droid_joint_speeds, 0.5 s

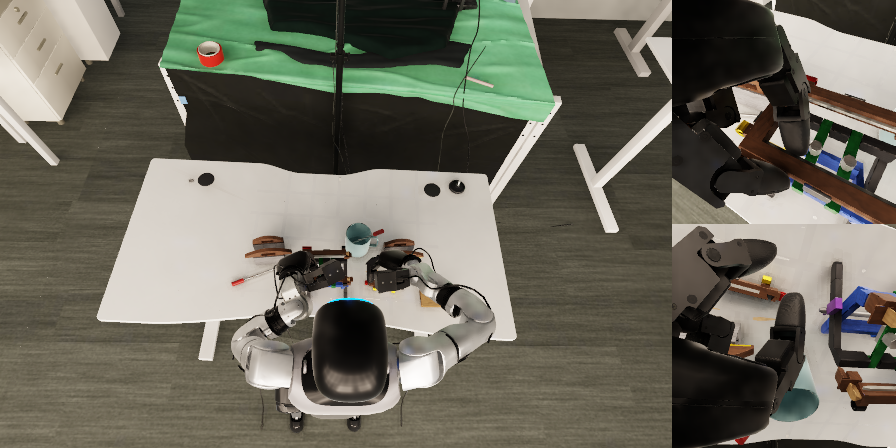R joints -42 -63 69 1 12 0 6, 260 -104 100, -38 34 -86, 77 63 -9, 28, tips 3 64 131, 1 102 126, -44 44 62. L joints -22 26 -46 -31 64 80 -45, 261 65 140, -8 -33 -94, -100 -2 9, 16, tips 17 -70 128, 17 -90 131, -33 -36 59. Camera -133 37 1129, 50 -3 -87, -1 -100 2

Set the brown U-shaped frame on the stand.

[0.00, 0.00, 0.00, 0.00, 0.00, 0.00, 0.00, 0.66, 0.000, 0.000, 0.000, 0.000, 0.000, 0.000, 0.000, 0.000, 0.000, 0.11, -0.09, 0.08, 0.06, 0.12, -0.14, -0.02, 1.00, 0.000, 0.000, 0.000, 0.000, 0.000, 0.000, 0.000, 0.000, 0.000]
